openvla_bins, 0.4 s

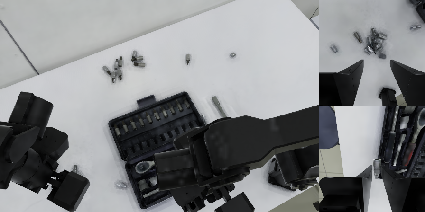R 100 159 598, 3 43 90, -49 -78 38, 13. L -225 161 590, -1 45 89, 91 37 -18, 50. Camera 703, 0 -43 -90

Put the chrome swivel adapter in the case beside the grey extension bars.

130 123 135 128 130 130 0 128 128 128 128 128 128 146
